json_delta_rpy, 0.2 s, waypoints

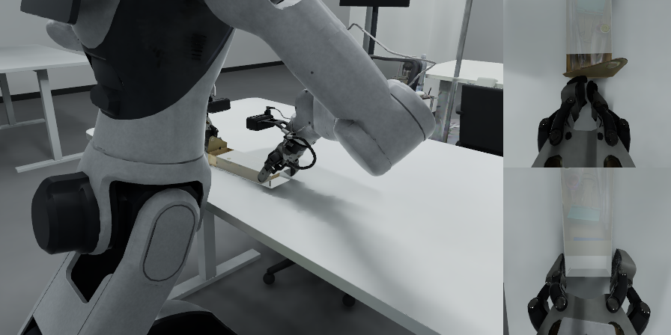R 255 -22 19, -7 56 -82, 99 11 0, 84. L 232 202 21, 8 -70 -71, -99 -11 0, 0. Camera -408 -744 431, 59 72 -37, 77 -64 0

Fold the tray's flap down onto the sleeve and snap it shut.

{"right": {"position": {"x": -0.3, "y": 16.3, "z": 0.0}, "rotation": {"roll": 0.0, "pitch": -0.1, "yaw": 0.0}, "grip": 0.36}, "left": {"position": {"x": -0.1, "y": -0.2, "z": 0.1}}}
